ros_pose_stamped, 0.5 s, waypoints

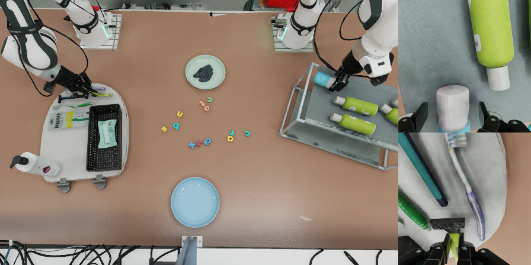R 358 -458 59, 8 54 -84, -99 15 1, 15. L 392 550 227, 0 0 -100, 88 -48 0, 73. Camera 882 21 1035, -33 0 -95, 0 100 1
right_pose: {position: {x: 0.3584, y: -0.4579, z: 0.0589}, orientation: {x: -0.624, y: 0.727, z: 0.189, w: 0.215}}
right_gripper: {position: 0.0154}
left_pose: {position: {x: 0.3925, y: 0.5502, z: 0.2271}, orientation: {x: -0.860, y: -0.510, z: 0.002, w: 0.001}}
left_gripper: {position: 0.0726}

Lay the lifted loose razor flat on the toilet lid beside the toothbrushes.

right_pose: {position: {x: 0.3588, y: -0.4556, z: 0.0504}, orientation: {x: -0.628, y: 0.728, z: 0.181, w: 0.208}}
right_gripper: {position: 0.0000}
left_pose: {position: {x: 0.3931, y: 0.5516, z: 0.2152}, orientation: {x: -0.859, y: -0.511, z: 0.005, w: 0.001}}
left_gripper: {position: 0.0725}
